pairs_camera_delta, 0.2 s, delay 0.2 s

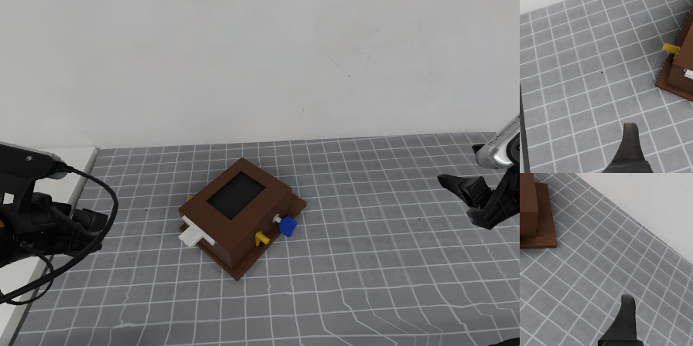R 274 -8 385, -24 -18 95, 77 -63 8, 58. L -245 61 398, 7 1 100, 96 26 -7, 45. Camera 597, -3 -66 -75

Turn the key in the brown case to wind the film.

R: position x=+1 y=-3 z=-4 rotation rx=+0.4 ry=-0.1 rz=-0.2 grip=+1 | L: position x=+0 y=+0 z=+0 rotation rx=-0.1 ry=+0.0 rz=+0.0 grip=+1
